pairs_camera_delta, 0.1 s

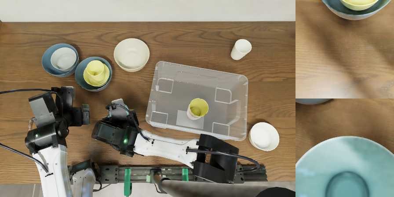R -110 62 814, -19 -41 89, 96 -27 8, 76. L -266 38 742, -1 -26 97, 100 0 1, 93. Camera 904, 1 -32 -95

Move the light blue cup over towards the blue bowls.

R: position x=-5 y=+7 z=-2 rotation rx=+0.0 ry=-0.6 rz=-1.9 grip=-19 | L: position x=+0 y=+0 z=+0 rotation rx=+0.0 ry=+0.0 rz=-0.1 grip=+1
